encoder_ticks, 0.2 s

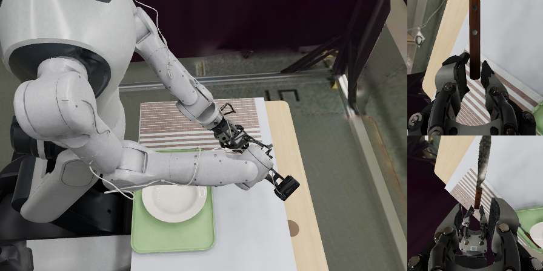R joints -67 -94 96 -82 -56 44 77, 470 -123 163, 30 49 -82, -68 -49 -54, 36. L joints 62 -78 -28 -77 97 4 -43, 434 -7 102, 65 -24 -72, -73 -45 -51, 15. Camera 244 -753 1202, 5 59 -81, 100 -6 1
1290,979,3138,1115,1413,2548,2919,36,2752,1155,1730,1171,3157,2089,1564,15

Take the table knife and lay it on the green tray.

1290,979,3138,1115,1413,2548,2919,36,2742,1105,1739,1195,3185,2125,1532,0
